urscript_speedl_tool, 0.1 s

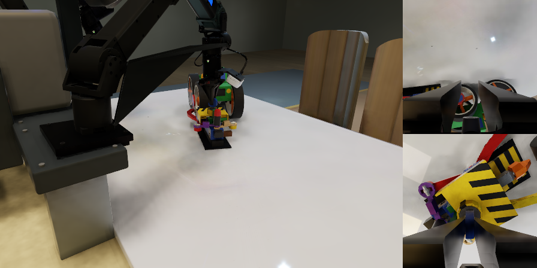R 32 253 912, 2 100 1, 41 -1 91, 9. L -306 159 1045, 34 90 26, -22 -19 96, 23. Camera 383, 0 37 93, 100 0 0

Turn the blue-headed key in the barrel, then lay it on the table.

speedl(in_tool([0.003, 0.008, 0.000, 0.04, -0.04, 0.55]), a=5) # right
rq_move(255) # right
speedl(in_tool([0.000, 0.000, 0.000, 0.00, 0.00, 0.00]), a=5) # left
rq_move(188) # left
